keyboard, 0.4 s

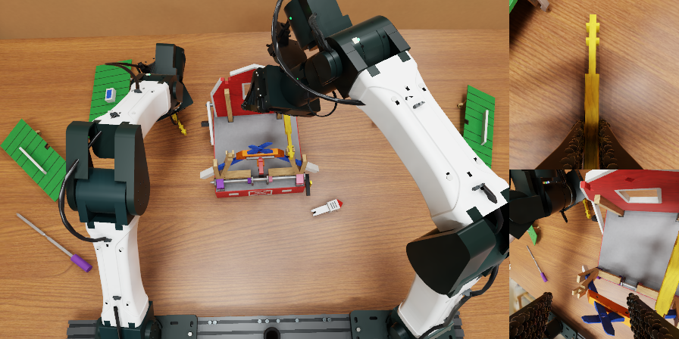R 12 528 314, -55 83 14, 83 52 20, 60. L -228 773 467, -26 88 40, 85 2 52, 11. Camera 789, 0 94 35, 100 0 0

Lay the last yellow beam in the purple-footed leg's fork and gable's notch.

R> d25 f4 s6 k3 q7 j5 L> d12 r45 s10 i1 e3 j1 x11
